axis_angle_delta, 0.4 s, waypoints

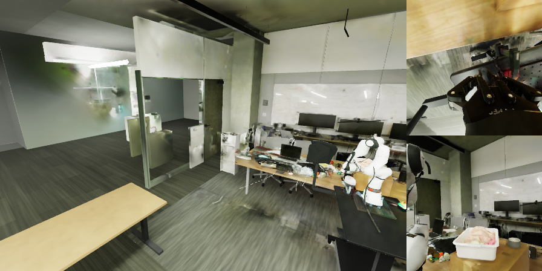R 190 216 125, -8 1 -100, -30 -95 2, 23. Camera -2624 679 1383, 83 50 -26, 52 -86 0

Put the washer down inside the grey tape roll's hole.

position: 9.1 0.5 15.7; rotation: 0.06 -0.49 -0.87 2.9; gripper: 0.0
